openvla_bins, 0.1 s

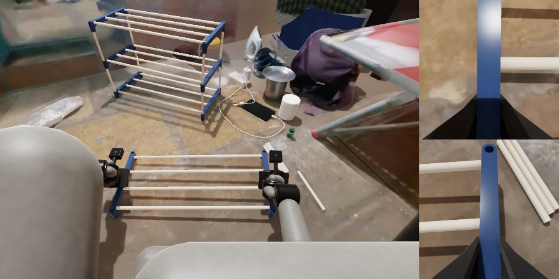R 230 142 818, 5 -6 100, 100 5 -5, 19. L -343 164 828, 2 30 95, 100 -1 -2, 19. Base. Camera 747, 1 -69 -72

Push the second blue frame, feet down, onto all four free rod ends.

128 128 128 128 128 128 0 128 128 128 128 128 128 0 128 128 128
